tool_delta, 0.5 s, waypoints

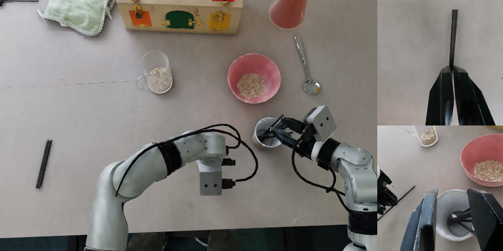R 192 711 167, -69 47 55, 71 26 66, 27. L 37 832 101, -1 100 -8, -100 -1 -3, 3. Camera 860, -1 97 23, 100 1 0

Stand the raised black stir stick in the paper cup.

R515453506510524496501 L492509449517519457497
